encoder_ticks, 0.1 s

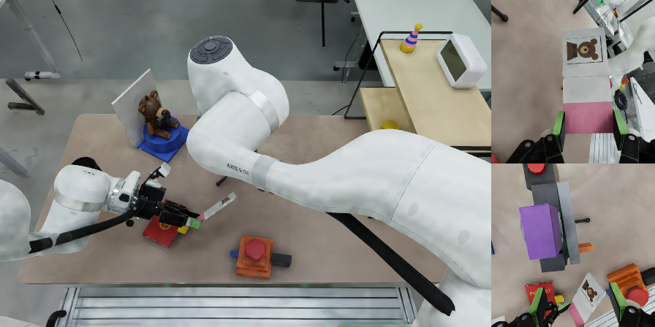R joints 74 8 -28 -97 -3 105 77, 426 29 238, 9 -7 -99, -49 -87 2, 78. L joints -11 -12 2 -157 -77 105 90, 304 116 108, -19 -93 -33, -60 -16 78, 57. Camera -2 3 879, 53 -2 -85, 0 -100 2
2892,2141,1732,946,2019,3244,2929,78,1923,1914,2073,265,1167,3248,3077,57

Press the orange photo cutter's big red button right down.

2882,2114,1733,901,2066,3249,2911,78,1919,1904,2064,262,1187,3270,3106,18
